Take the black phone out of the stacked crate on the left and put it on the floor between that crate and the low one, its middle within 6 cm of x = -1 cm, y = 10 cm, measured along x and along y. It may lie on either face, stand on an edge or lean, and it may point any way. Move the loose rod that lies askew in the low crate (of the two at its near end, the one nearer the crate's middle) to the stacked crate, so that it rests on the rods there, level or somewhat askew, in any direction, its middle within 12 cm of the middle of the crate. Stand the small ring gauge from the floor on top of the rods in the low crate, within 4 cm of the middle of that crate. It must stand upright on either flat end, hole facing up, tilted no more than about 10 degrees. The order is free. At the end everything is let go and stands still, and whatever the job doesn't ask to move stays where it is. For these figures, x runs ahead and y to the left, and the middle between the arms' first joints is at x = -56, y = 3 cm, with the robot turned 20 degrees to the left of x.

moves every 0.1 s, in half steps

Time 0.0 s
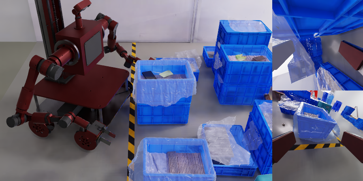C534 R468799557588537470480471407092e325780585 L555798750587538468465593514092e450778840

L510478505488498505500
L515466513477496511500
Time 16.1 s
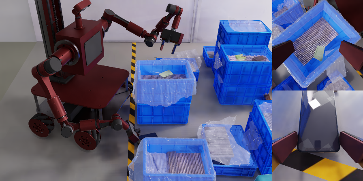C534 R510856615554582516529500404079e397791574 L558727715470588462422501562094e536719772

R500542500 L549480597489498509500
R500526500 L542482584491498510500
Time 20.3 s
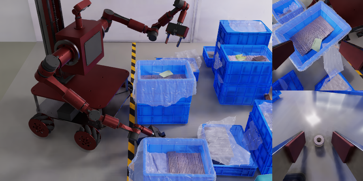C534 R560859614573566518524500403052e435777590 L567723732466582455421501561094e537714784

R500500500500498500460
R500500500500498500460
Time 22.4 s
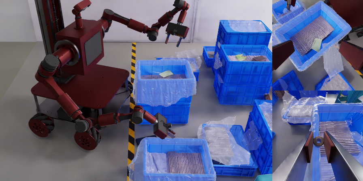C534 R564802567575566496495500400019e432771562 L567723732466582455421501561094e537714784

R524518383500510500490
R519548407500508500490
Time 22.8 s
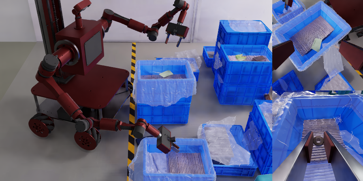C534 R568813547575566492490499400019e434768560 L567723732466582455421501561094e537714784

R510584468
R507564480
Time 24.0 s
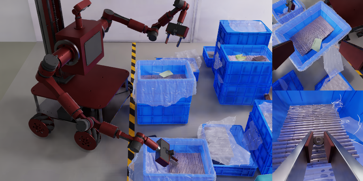C534 R566829540575566492490499401019e434768561 L567723732466582455421501561094e537714784

R500510498500500500525
R500502500500500500525
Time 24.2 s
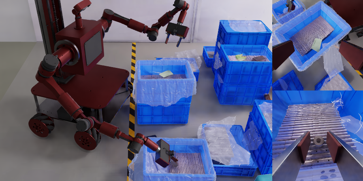C534 R566830539575565492490500401038e434768561 L567723732466582455421501561094e537714784

R498502500500500500512
hold
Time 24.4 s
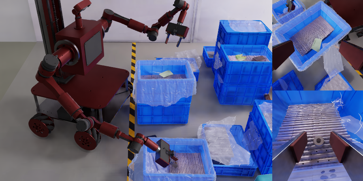C534 R566830539575565492490500401044e434768561 L567723732466582455421501561094e537714784

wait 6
R500478500
R500456500
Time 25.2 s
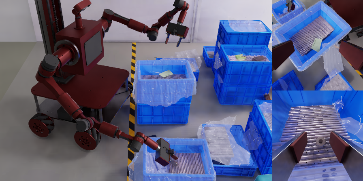C534 R566827540575565493490500400044e434768560 L567723732466582455421501561094e537714784

R484458493495500514491
R467466488491500528491
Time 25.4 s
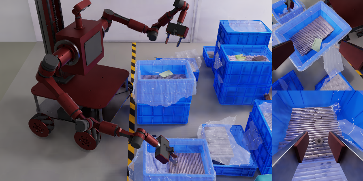C534 R564823540570571491490498401037e434767558 L567723732466582455421501561094e537714784

R455478484486498535485
R447492481484496541486
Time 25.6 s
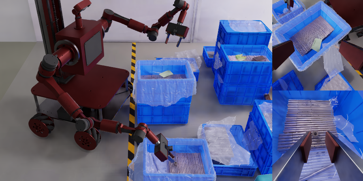C534 R558821538559580488492491401025e436763556 L567723732466582455421501561094e537714784

R445504479484498543486
R443512475484498543489
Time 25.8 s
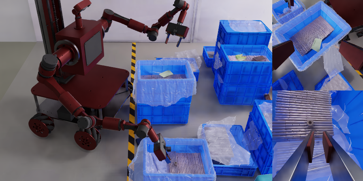C534 R552822535545588483495483402015e440759555 L567723732466582455421501561094e537714784

R439528473484498543492
R438540469486498543494e543470528
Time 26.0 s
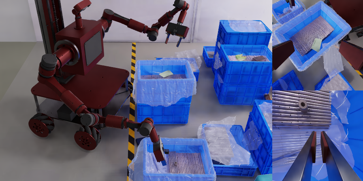C534 R547824532534592479498478402008e443756556 L567723732466582455421501561094e537714784

R443538473488498537500e542472534
R451536479488500533500
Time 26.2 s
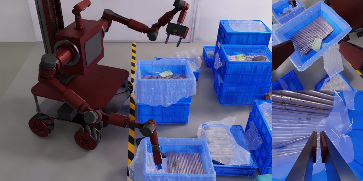C534 R538831529517595473503472404006e448753560 L567723732466582455421501561094e537714784

R467526484491500524494
R480514491495498514494
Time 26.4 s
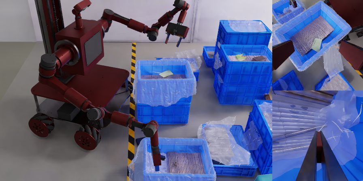C534 R535833527509595471506470405000e451750562 L567723732466582455421501561094e537714784

R488508495498500508500
hold
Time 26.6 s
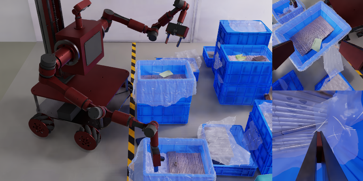C534 R534834527507595470507470405000e452749563 L567723732466582455421501561094e537714784

hold
hold
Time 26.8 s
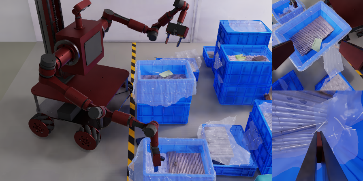C534 R534834527507595470507470405000e452750563 L567723732466582455421501561094e537714784

hold
R496514500494494498500
R492530502488488497500
